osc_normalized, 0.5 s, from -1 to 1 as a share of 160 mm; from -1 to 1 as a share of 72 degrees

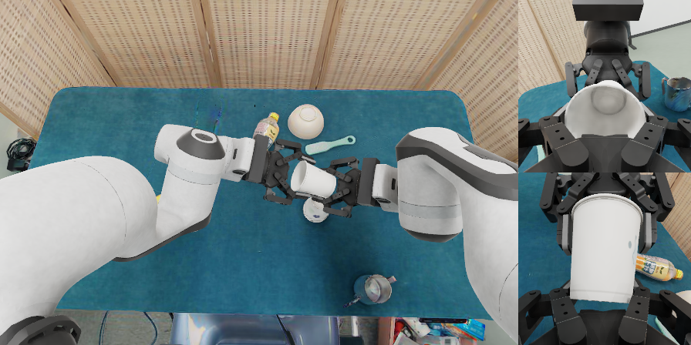R 478 -144 181, 25 79 -56, 96 -16 21, 50. L 477 -116 220, -7 -94 -34, -96 15 -21, 69. Camera 214 -22 867, 39 3 -92, 4 -100 -1

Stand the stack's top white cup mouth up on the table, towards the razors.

[-0.001, -0.001, -0.002, 0.000, 0.000, 0.000, -1.00, -0.005, 0.004, 0.001, 0.001, 0.001, -0.005, -0.63]
